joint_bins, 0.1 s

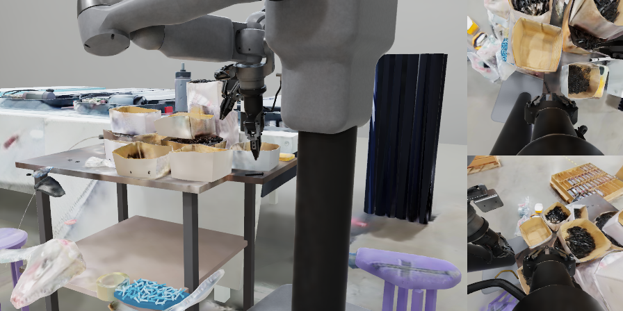R joints -105 -50 51 124 87 -14 -13, 364 -79 152, 12 46 -88, 97 -25 0, 11. L joints -9 -64 70 -130 -157 -36 -73, 216 -43 61, 7 -21 -97, 35 -91 22, 16. Camera -430 880 285, 60 -77 -20, -79 -62 0

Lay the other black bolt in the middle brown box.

128 128 128 128 128 128 128 17 135 128 124 128 136 127 122 50
